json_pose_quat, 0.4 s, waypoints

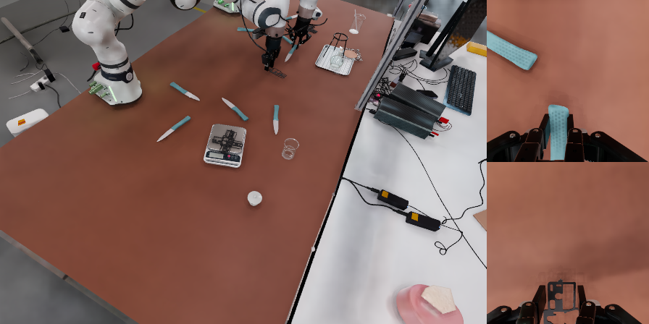R 481 8 45, 1 0 -100, 20 98 0, 40. L 525 292 38, -5 1 -100, 100 1 -5, 23. Camera 866 -1163 848, -21 55 -81, 88 46 8
{"right": {"position": [0.481, 0.008, 0.045], "rotation": [0.006, 0.100, 0.995, -0.001], "gripper": 0.040}, "left": {"position": [0.525, 0.292, 0.038], "rotation": [0.023, -0.704, -0.710, 0.016], "gripper": 0.023}}

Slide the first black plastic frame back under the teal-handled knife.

{"right": {"position": [0.471, 0.060, 0.041], "rotation": [0.002, -0.010, 1.000, -0.005], "gripper": 0.000}, "left": {"position": [0.528, 0.289, 0.040], "rotation": [0.013, -0.701, -0.713, 0.010], "gripper": 0.000}}
